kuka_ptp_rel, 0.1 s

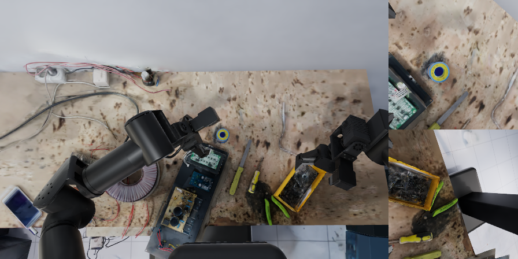R joints -48 -69 73 -86 -6 -56 88, 267 -328 177, -46 25 -85, 38 92 7, 106. L joints -39 29 -54 -112 40 80 -9, 410 16 137, 20 -42 -88, -89 -45 1, 106. Camera 212 39 1026, 24 0 -97, 0 -100 0

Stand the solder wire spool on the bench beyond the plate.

END
